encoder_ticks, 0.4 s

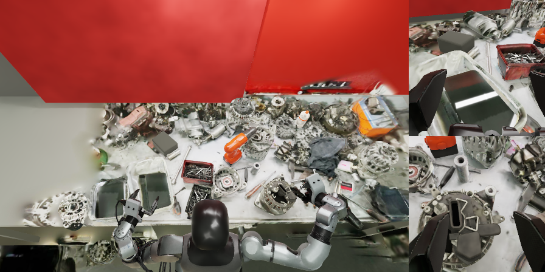R joints -131 -126 93 12 50 43 80, 233 -353 225, 68 35 -64, 45 -89 -1, 57. L joints -3 47 94 -49 -63 92 -50, 191 256 189, 91 -35 -21, -35 -94 2, 82. Camera -81 43 1098, 52 -1 -85, 2 -100 2
555,615,3108,2189,2614,2543,2955,57,2013,2578,3113,1496,1333,3096,1482,82

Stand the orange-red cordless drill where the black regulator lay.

554,615,3108,2189,2614,2543,2955,58,1752,2510,2706,1478,1033,3020,2050,82
